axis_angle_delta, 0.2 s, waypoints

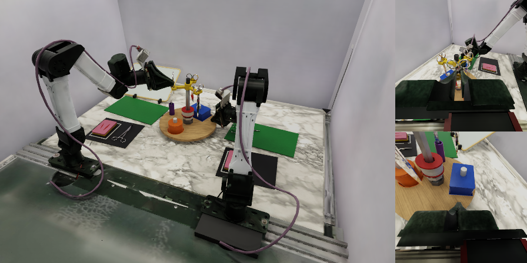R 435 -88 46, 30 91 -27, 95 -28 10, 0. L 363 77 230, 41 -90 13, -91 -41 1, 13. Camera -473 -370 673, 75 29 -59, 37 -93 0

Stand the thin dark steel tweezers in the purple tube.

right position: -0.4 -0.2 -1.1; rotation: -0.22 0.96 -0.19 2.6
left position: 0.4 0.2 0.3; rotation: 0.00 -0.23 -0.97 2.1; gripper: 0.0
